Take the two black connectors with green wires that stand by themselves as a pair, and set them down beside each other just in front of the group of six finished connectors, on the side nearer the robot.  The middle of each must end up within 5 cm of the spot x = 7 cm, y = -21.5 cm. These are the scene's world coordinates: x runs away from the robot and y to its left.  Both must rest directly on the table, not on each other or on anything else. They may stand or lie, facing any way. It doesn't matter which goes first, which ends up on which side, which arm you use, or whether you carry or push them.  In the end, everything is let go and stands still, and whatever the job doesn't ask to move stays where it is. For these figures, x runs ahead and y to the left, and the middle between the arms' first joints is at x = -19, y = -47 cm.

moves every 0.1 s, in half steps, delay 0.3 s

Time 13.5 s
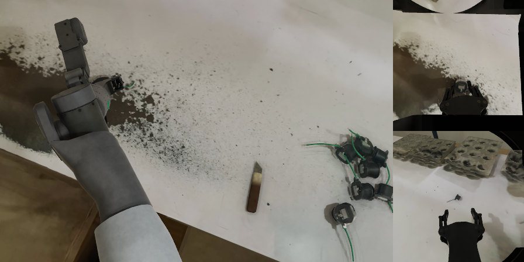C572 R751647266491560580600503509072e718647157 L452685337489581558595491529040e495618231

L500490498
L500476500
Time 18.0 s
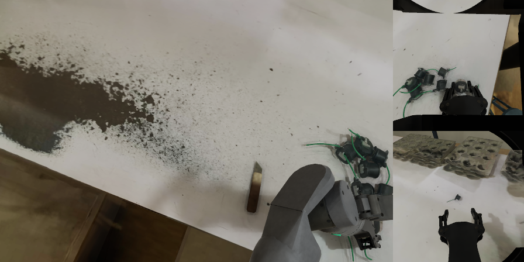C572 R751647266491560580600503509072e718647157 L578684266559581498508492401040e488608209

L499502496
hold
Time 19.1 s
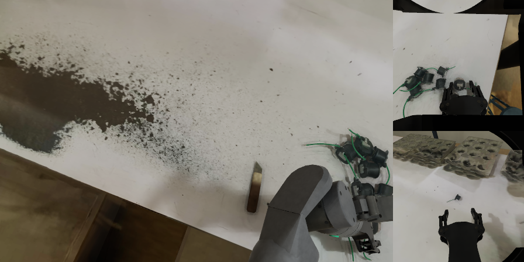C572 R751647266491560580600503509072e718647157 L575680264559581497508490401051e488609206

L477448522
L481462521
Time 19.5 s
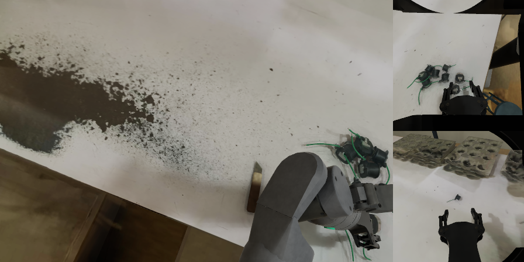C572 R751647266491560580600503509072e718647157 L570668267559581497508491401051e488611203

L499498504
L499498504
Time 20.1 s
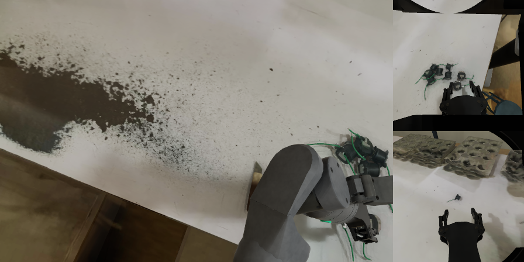C572 R751647266491560580600503509072e718647157 L569666269559581498508491401051e488611203

hold
hold
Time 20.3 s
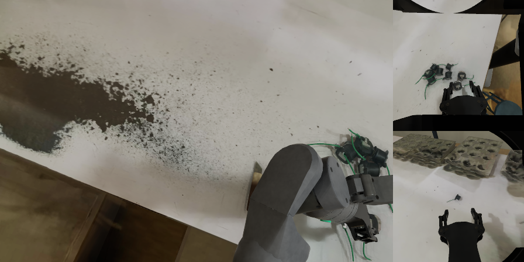C572 R751647266491560580600503509072e718647157 L569665269559581498508492401051e488611203

hold
hold
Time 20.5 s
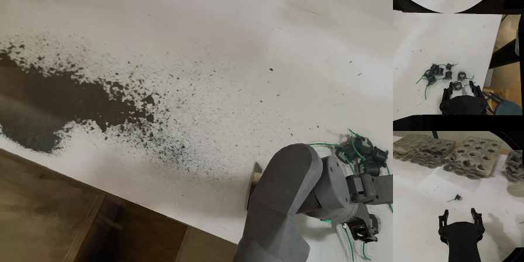C572 R751647266491560580600503509072e718647157 L569665269559581498508492401051e488611203

hold
hold
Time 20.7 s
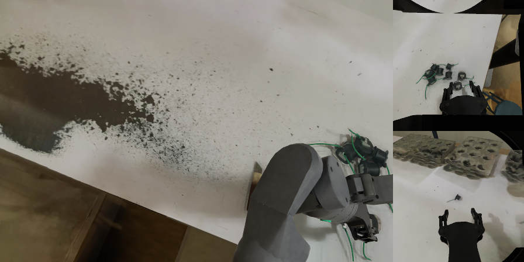C572 R751647266491560580600503509072e718647157 L569665269559581498508492401051e488611203

hold
hold
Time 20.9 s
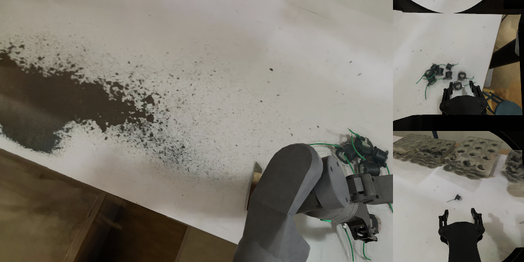C572 R751647266491560580600503509072e718647157 L569665269559581498508492401051e488611203

done
